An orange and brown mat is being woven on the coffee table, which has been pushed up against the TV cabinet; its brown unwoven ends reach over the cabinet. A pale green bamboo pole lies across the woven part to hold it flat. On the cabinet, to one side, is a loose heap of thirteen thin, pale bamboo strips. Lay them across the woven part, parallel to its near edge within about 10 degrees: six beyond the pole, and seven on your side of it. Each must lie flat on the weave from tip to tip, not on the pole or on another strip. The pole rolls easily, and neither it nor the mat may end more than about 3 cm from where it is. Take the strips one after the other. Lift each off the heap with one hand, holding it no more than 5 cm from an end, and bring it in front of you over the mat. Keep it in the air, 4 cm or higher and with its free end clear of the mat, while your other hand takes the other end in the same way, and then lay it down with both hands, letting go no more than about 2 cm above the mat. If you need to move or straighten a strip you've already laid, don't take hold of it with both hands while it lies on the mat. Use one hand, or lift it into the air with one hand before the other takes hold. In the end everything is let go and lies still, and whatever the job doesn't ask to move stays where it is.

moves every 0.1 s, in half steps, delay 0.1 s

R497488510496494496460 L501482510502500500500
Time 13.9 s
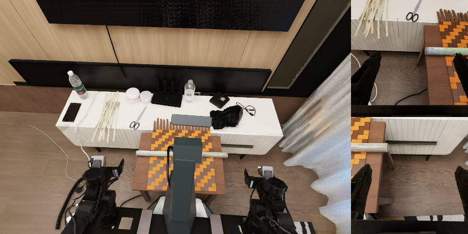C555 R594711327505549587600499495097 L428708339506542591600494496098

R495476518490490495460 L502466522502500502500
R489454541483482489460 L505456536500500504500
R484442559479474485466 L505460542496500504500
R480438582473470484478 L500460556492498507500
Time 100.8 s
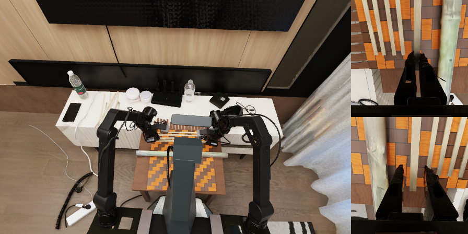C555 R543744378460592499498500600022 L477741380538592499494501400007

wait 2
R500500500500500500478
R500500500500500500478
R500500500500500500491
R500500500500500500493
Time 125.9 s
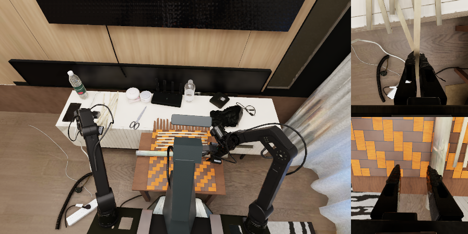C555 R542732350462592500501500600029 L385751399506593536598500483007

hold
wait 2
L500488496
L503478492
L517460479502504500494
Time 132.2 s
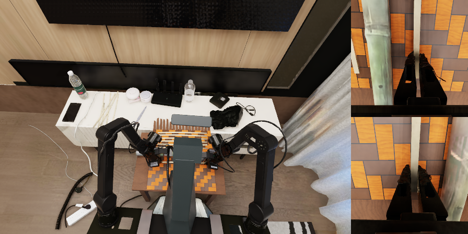C555 R542756351462593501504500600007 L481755352537593501502500400007

R498504502
hold
hold
hold
hold
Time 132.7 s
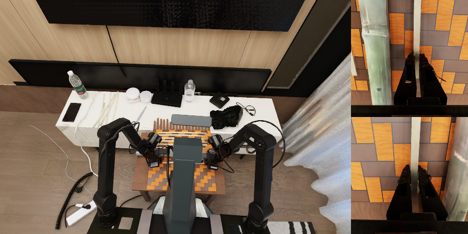C555 R543757351462593501504501600007 L481756352537593501502500400007

hold
hold
R498498500500500500514 L500494500502500500520
R498494500500500500507 L500490500502500500520
R500476500 L500472500500500500515
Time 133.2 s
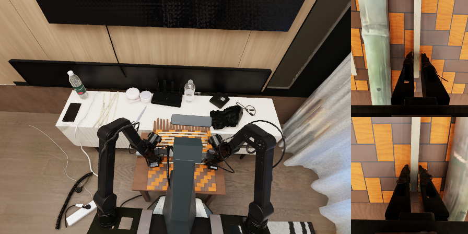C555 R542757351462592501504501600012 L481756352537593501502500400017

R500458502 L500454502
R498418504 L495418512502496498500
R496388506 L489392521504492496500
R496386494506498504500 L457408547507474487500
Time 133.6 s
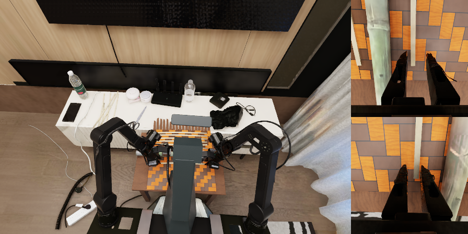C555 R543749350463593498503503600014 L479747351537593499503498400025

R495402480508496503500 L427438571509456479500
R498436470504496502500 L395466582507446483500
R496462472 L391476576507446485500
R499482484 L393480578509446485500
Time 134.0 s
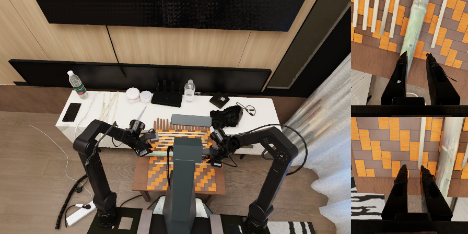C555 R542734346462593499501501600014 L469735362547588511524499403025

R501494490 L393482578511446485500
R502498496 L391484578511446487500
L391486576513446487500
R502498498 L393488576515448487500
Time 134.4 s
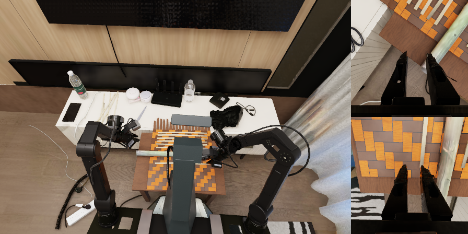C555 R542732345461592500501500600014 L447731379549579537560500420025

L393492574513448489500
L395494572513448491500
L395492574517450491500
L395490576520450493500
